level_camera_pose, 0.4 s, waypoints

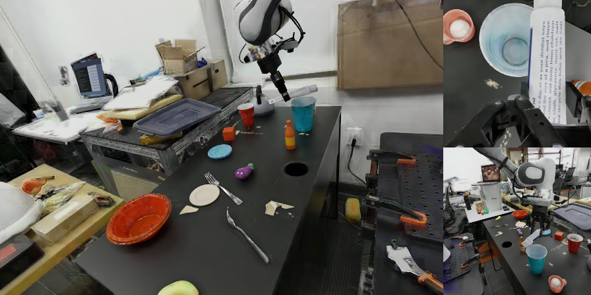R 182 288 830, 33 94 -4, -10 -1 -100, 44. Camera 452, -11 47 87, 98 22 0
R545572458533594496490499400044

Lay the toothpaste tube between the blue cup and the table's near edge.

R559570445528595513542500409004
